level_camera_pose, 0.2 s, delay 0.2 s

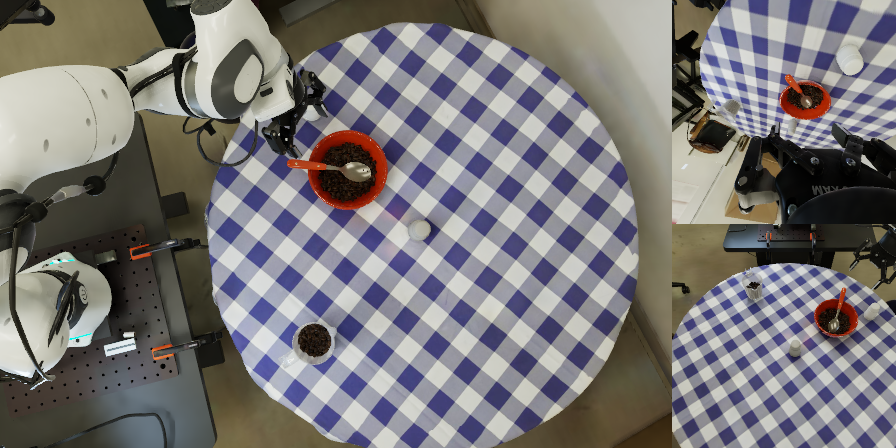R -44 1140 229, 35 85 -40, 50 19 84, 87. Camera 1332, 0 100 6, 100 0 0
R489785307535585460550519584087

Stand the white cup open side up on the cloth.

R484803328553577464551505586087
